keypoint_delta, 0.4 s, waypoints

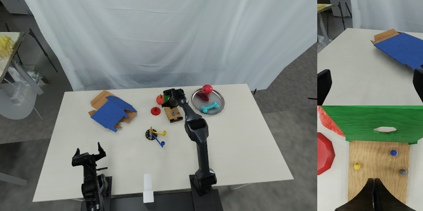R 118 987 654, -8 97 23, 95 1 30, 0. L -353 884 310, -33 25 91, 94 2 33, 100. Camera 1054, 2 83 56, 100 -3 0

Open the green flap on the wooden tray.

R506471479499497510499497510 L500500500
